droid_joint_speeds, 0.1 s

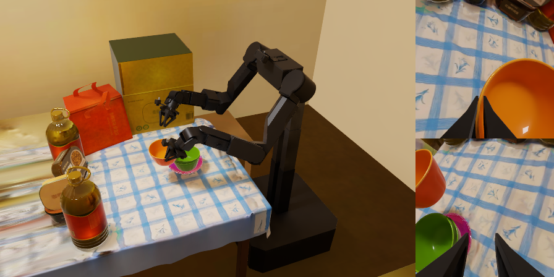R joints -32 13 9 -84 -39 7 70, 570 -151 202, 58 47 -66, 40 -87 -28, 33. L joints 42 -11 -31 76 36 34 -61, 626 134 190, 66 -16 -73, 8 -96 28, 6. Camera 908 1487 1243, -28 -78 -56, -94 34 0

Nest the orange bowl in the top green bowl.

[0.01, 0.01, 0.00, 0.02, 0.01, -0.03, -0.03, 0.65, -0.14, 0.01, 0.04, 0.57, -0.36, 0.07, -0.47, 1.00]
